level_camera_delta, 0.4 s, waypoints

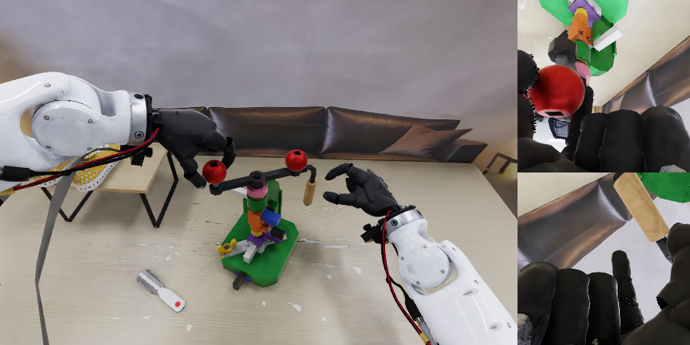R 160 471 444, -95 17 25, -25 0 -97, 41, tips -50 -118 198, -29 -167 200, -42 -128 96, -29 -131 86, -8 -124 83. L -92 364 386, 35 88 -33, 62 4 78, 44, tips -25 122 204, -15 174 190, -28 134 93, -16 135 89, 2 128 78. Camera 686, -1 69 73, 100 1 0

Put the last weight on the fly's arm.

R500500500500500500502t501500500i500501500r500500500 L503499504498511503456t500501500i500500500m500500500r500500500
